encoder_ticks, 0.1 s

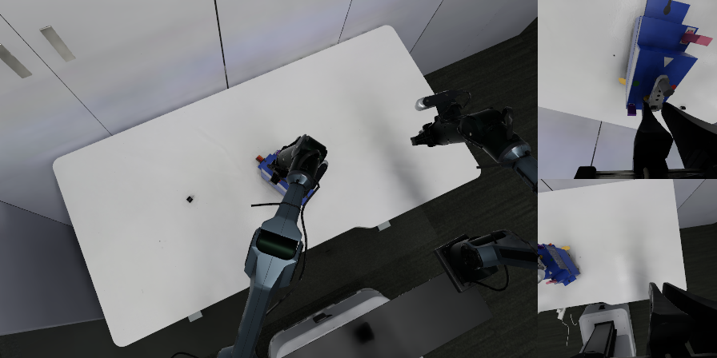R joints -8 80 -48 0 42 -1, 300 -343 277, 31 -5 -95, -11 -99 2, 16. L joints -45 147 -122 23 66 95, 420 -3 134, 27 18 -95, -53 85 1, 23. Camera 132 192 1229, 23 -13 -96, -43 -90 2
1957,2960,1500,2048,2529,2039,16,1539,3724,656,2308,2800,3129,23

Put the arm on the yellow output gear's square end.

1957,2960,1500,2048,2529,2039,17,1543,3728,662,2312,2784,3123,8
